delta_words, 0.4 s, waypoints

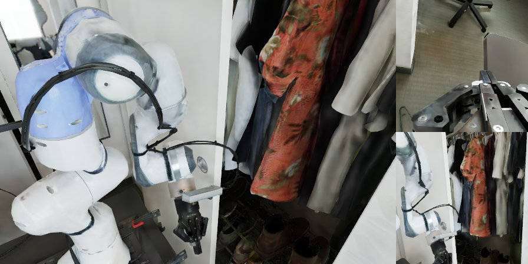R -2 694 409, 24 66 -71, -75 -34 -57, 0. Camera 737, 0 54 84, 100 0 0

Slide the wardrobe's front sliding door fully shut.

R left 81 up 48 away 134 tipnear 1 ccw 3 tipright 14 open 1
